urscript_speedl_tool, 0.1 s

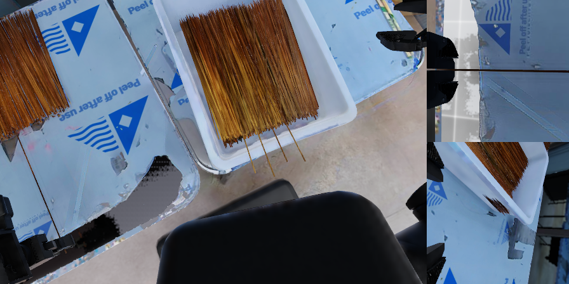R 412 636 431, -67 59 45, 58 4 82, 82. L -378 765 -115, 2 100 -2, 88 -1 48, 2. Camera 823, 0 98 20, 100 0 0

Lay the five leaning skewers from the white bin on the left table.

speedl(in_tool([0.000, 0.000, 0.000, 0.00, 0.00, 0.00]), a=5) # right
rq_move(0) # right
speedl(in_tool([0.003, -0.060, 0.060, 0.02, -0.01, 0.00]), a=5) # left
rq_move(255) # left
